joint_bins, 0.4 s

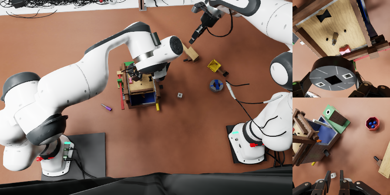R joints 63 9 -48 -115 40 107 -50, 478 -249 273, -27 47 -84, 67 -54 -51, 22. L joints -97 21 34 -95 14 95 49, 321 65 280, 23 47 -85, -91 40 -2, 81. Camera -165 28 1171, 35 -1 -94, -6 -100 -1

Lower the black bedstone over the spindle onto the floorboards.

128 128 128 128 128 128 128 62 129 130 127 124 127 134 127 117
